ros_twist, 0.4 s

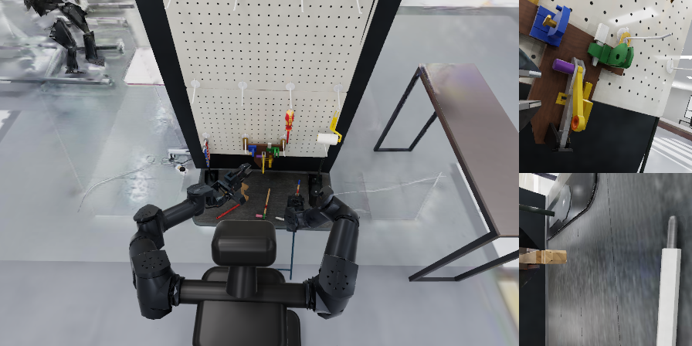R 568 -224 83, 75 -17 -64, 18 98 -4, 8. L 612 26 265, 73 -68 5, -16 -25 -96, 23. Camera -149 -43 1369, 55 1 -83, 3 -100 1

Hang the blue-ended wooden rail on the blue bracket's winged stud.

right_twist: {linear: {x: -0.045, y: 0.073, z: 0.072}, angular: {x: -0.11, y: 0.01, z: -0.04}}
right_gripper: {position: 0.000}
left_twist: {linear: {x: -0.005, y: 0.009, z: -0.011}, angular: {x: -0.15, y: 0.31, z: 0.02}}
left_gripper: {position: 0.022}
